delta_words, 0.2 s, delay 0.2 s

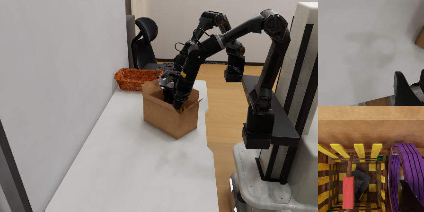R 42 632 1156, -32 90 -31, -71 -1 70, 20. L 75 501 898, -24 97 8, 32 0 95, 23. Camera 758, 0 49 87, 100 0 0

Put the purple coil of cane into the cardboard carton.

R right 1 down 1 away 1 tipaway 0 open 12 L tipaway 0 close 23
